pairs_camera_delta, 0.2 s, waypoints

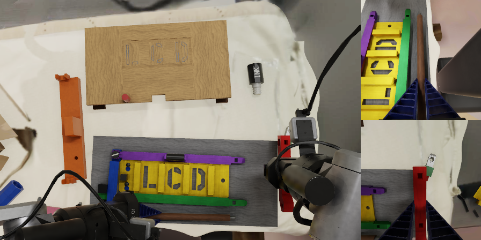R 226 99 689, 3 -7 100, 100 -1 -3, 21. L -50 214 712, 72 8 69, -2 100 -10, 14. Camera 749, 3 -10 -100

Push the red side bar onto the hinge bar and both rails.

R: position x=-17 y=+13 z=-1 rotation rx=+0.1 ry=-0.2 rz=+0.6 grip=-21 | L: position x=+0 y=+0 z=+0 rotation rx=+0.0 ry=+0.1 rz=+0.1 grip=-14
